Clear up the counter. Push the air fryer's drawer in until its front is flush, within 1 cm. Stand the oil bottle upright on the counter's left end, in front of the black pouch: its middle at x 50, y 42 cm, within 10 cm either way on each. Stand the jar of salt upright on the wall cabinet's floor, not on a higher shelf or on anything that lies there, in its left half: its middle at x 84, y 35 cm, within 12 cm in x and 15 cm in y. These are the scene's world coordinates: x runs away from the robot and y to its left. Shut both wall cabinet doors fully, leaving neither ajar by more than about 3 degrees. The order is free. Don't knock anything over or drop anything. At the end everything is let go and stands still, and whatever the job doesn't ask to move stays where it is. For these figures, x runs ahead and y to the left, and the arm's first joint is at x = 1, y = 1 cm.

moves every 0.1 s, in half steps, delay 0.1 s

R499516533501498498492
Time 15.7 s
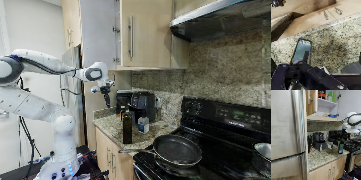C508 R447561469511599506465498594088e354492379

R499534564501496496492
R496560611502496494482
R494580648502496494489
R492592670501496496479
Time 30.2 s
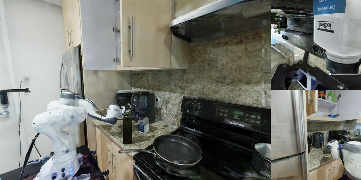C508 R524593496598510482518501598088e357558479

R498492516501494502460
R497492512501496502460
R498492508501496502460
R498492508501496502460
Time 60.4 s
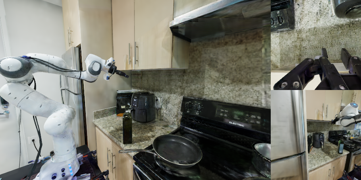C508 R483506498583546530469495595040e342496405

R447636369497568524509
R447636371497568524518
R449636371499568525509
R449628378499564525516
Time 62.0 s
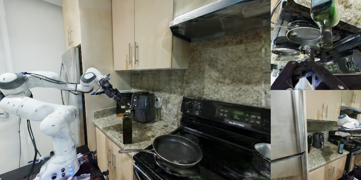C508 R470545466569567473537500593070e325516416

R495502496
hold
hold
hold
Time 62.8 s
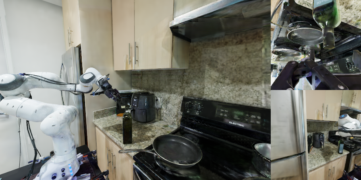C508 R469545465569567473536500593070e324517416

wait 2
R525530492
R548558484
R575586477
R594602474
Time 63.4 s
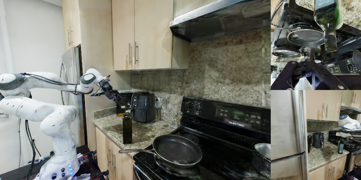C508 R473551463569568473536501593070e326515418

R596594475
R589582479
R565554491
R543534502
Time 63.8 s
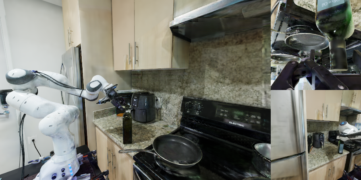C508 R484563457568568472536502593070e331509425

R524516511
R515506513502498494500
R511502513502500492460
R511500511502500492460
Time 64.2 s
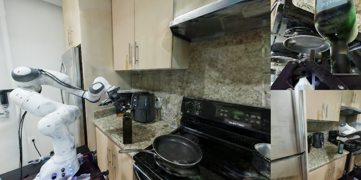C508 R486565457567569473536502593067e334507428

R512500510502500492460
R512500510502500492460
R509500505502502494460
R508502500501502496462
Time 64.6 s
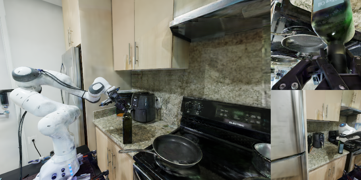C508 R487565459569567474535501594031e334507428

R505502497501502498469
R503502497500502500469
R501502496500502500469
hold
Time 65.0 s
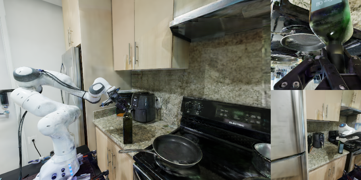C508 R488565459570567474535500594031e334507429

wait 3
R494480500
R491460502
R486436504
R484412506
R485412508
R490414514499494496490
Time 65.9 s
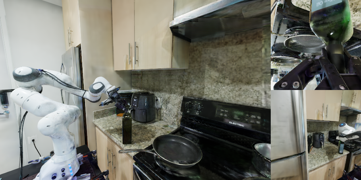C508 R486564458567569472539500592031e334507428

R494422513498492493490
R497428510496492493490
R498432508496492493490
R498432508496492493490
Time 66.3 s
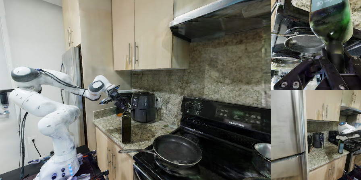C508 R486562458567569473538500592031e333507427

R498438508495494495490
R498454506497496495490
R499476502
R502496499
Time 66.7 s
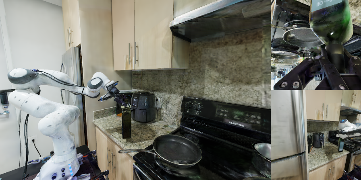C508 R485553460570567474536499593031e332509426

R503508497
R505510497
R504510499
R504510499
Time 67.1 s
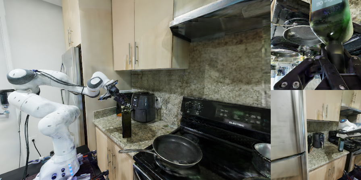C508 R485553459570566473536500593031e331510426

R504508501
R504506501
R504502501
R504500501
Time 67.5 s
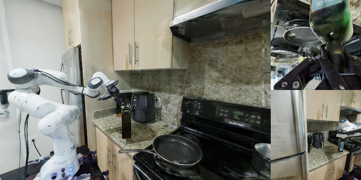C508 R485554459569567473536501593031e332509426

R504498501
R504498501
R504498501
R486498534501490498490
R469500566501480498490
R444502613500466500490
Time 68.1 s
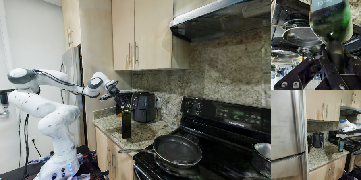C508 R485554461570567475533500594031e331509424

R421502650500454500490
R408504674501448502490
R401504682503446505490
R401506682502446507490
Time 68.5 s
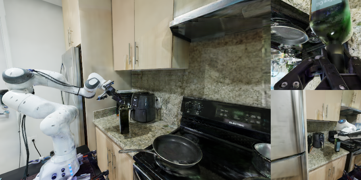C508 R474554483576564491511501599031e331508417

R404508679502444509490
R408510680502444509490
R409510678502444509490
R406510679501444511490
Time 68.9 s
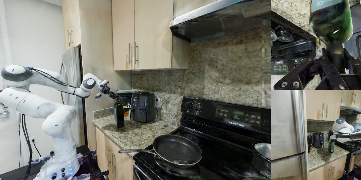C508 R461554509576564511484501599031e334504413

R404508679499444510490
R402508680499444510490
R403506683499444510490
R410504674500448508490
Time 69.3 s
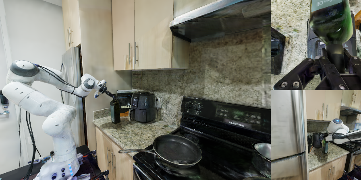C508 R447556534570564531458502591031e340498416

R418502666500452508490
R432508639500462508490
R443514615500472506490
R451522588500482506490
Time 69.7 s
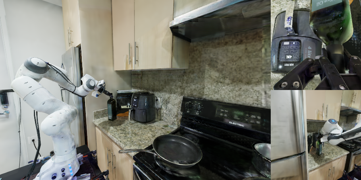C508 R436558554561566544441501581031e347493423

R453530572501488504490
R463530550501494502490
R474530534
R483522522
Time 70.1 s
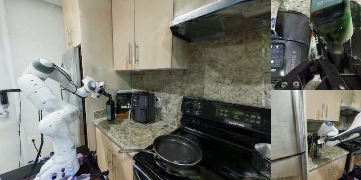C508 R432564561559567546437503577031e349493429

R487514515
R489506511
R487510509
R486510506503502503540
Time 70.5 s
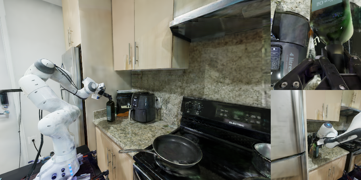C508 R432565562559566546436502577031e349494431

R484510506503502505540
R484510504503502505540
R484516500501502504540
R483524493498504506532
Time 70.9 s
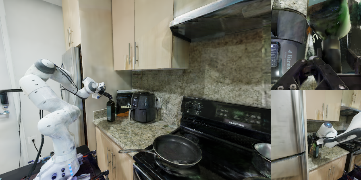C508 R432563564559565549436501577057e349494431

R484530489496504505523
R484530489496504505514
R487528488496504505505
R493520488496504505500
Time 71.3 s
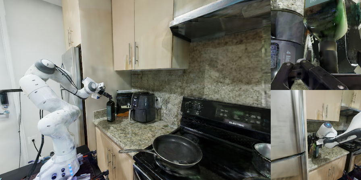C508 R431565564558566548436500577080e349494431

R498510491
R500504494
hold
hold
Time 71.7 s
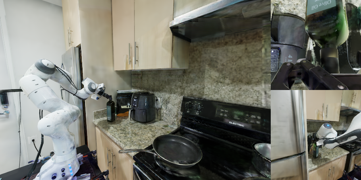C508 R431567563558567546437500578080e349494431

R496498499
R496498499
hold
hold
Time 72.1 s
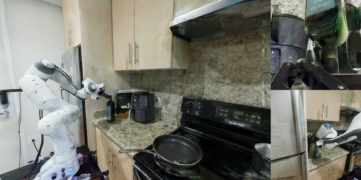C508 R430567563558567546437500578080e349494431

hold
R502498499
hold
hold
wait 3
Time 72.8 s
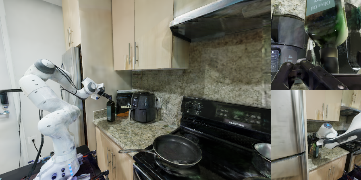C508 R430567563558567546437500578080e349494431

hold
R485482487
R469464477
R447440458
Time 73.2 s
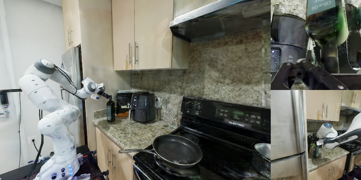C508 R429565562558567546437500578080e348494427

R430424447
R427418440501500498506
R430416439501500496506
R446430448502502494508
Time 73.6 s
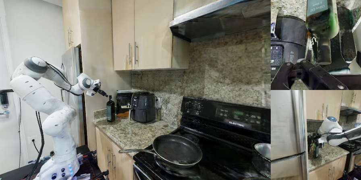C508 R418554554555569547436499577085e346493415

R460440456502502494500
R483462470502504494500
R499478483502504494500
R509490490502504494500
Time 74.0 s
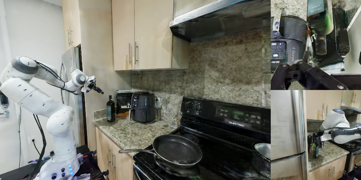C508 R412547549556568547436500577088e343494406

R512496495
R511496497
R509494498
R508494500
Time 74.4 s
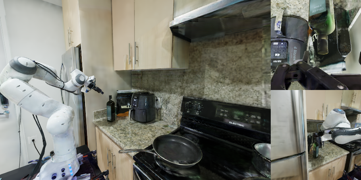C508 R412547549557568546436500577088e342495405

R506494502
R506496502
R503498503
hold
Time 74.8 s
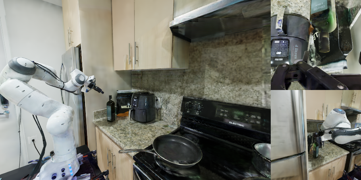C508 R413546548558567546437501578088e341496405

R499502504
R497504503
R497504503
R497502503
R497502503
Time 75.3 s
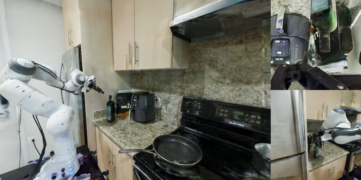C508 R413546548558567546437501578088e341496406

hold
hold
hold
hold
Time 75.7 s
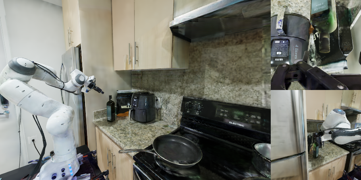C508 R413547548558567546437501578088e341496406

R499498504
R499498504
hold
R499498504
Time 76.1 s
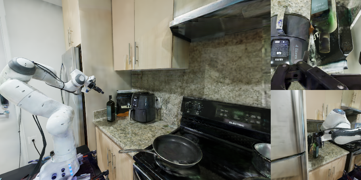C508 R413547548558567546437501578088e341496406

hold
hold
hold
hold
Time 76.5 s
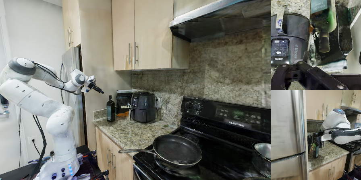C508 R413546549558567546437501578088e341496406

hold
hold
hold
hold
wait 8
done
